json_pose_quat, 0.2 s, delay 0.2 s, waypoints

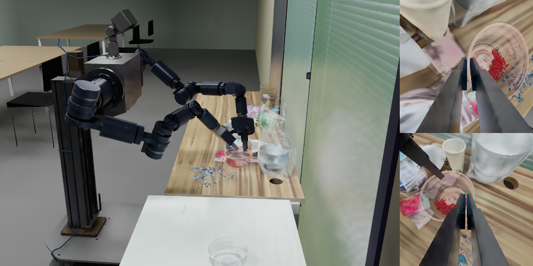R 551 47 119, 59 34 -74, 50 -87 0, 3. L 599 164 65, 13 -43 -89, -50 -81 32, 5. Camera 573 -1774 854, -10 93 -34, 99 11 0
{"right": {"position": [0.551, 0.047, 0.119], "rotation": [0.093, -0.900, -0.240, -0.351], "gripper": 0.003}, "left": {"position": [0.599, 0.164, 0.065], "rotation": [0.198, 0.943, -0.239, 0.121], "gripper": 0.005}}

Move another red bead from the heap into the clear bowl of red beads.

{"right": {"position": [0.555, 0.057, 0.104], "gripper": 0.001}, "left": {"position": [0.599, 0.165, 0.066], "rotation": [0.191, 0.944, -0.239, 0.123], "gripper": 0.001}}
